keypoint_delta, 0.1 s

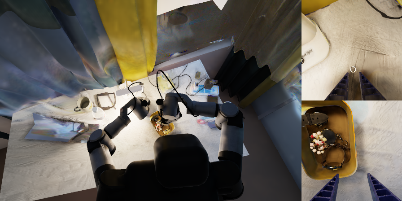R 115 1203 321, 6 100 3, 89 -7 45, 50. L -75 1278 499, 5 83 55, 100 0 -9, 20. Camera 1308, -1 93 36, 100 1 0

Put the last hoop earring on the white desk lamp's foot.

R506495501496500497504500502 L500500499503501500495501501
